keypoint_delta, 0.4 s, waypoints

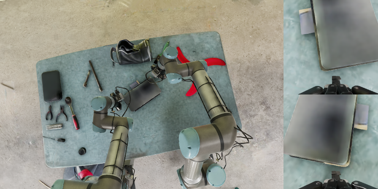R 98 1184 286, -19 96 -20, -71 0 70, 0. L -153 1184 109, 25 96 12, 43 0 -90, 0. Camera 1233, 0 99 13, 100 0 0

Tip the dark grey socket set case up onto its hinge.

R499520498501501502501501501 L502519501500501499500501499
